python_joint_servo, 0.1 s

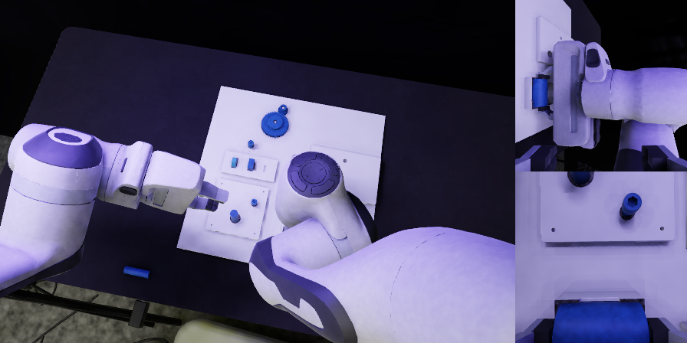R joints -3 31 19 -131 -28 159 -7, 486 -84 40, 0 0 -100, 100 1 0, 59. L joints -24 12 21 -140 -88 104 105, 449 51 210, 2 -95 -30, 0 -30 95, 61. Camera 305 -50 807, 33 7 -94, 22 -98 0
right.servo_j([-0.059, 0.543, 0.324, -2.291, -0.488, 2.772, -0.118])
right.gripper.move(0.059)
left.servo_j([-0.427, 0.218, 0.371, -2.437, -1.529, 1.810, 1.834])
left.gripper.move(0.061)

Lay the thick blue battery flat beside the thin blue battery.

right.servo_j([-0.105, 0.467, 0.379, -2.325, -0.437, 2.727, -0.158])
right.gripper.move(0.052)
left.servo_j([-0.428, 0.213, 0.372, -2.445, -1.527, 1.812, 1.836])
